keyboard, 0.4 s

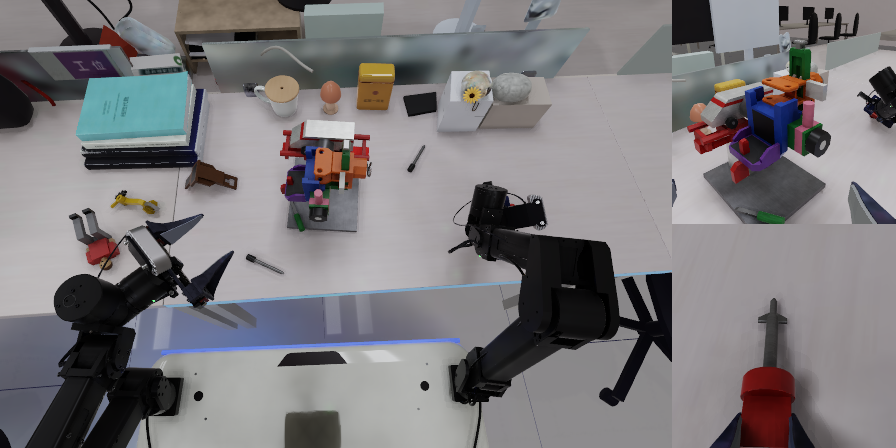R 423 771 360, 64 59 50, 23 47 -85, 24. L -199 543 204, 74 0 67, 67 1 -74, 86. Camera 793, 1 92 39, 100 -1 0

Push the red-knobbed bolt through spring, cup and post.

R> a6 r45 w6 k1 q5 l1 x24
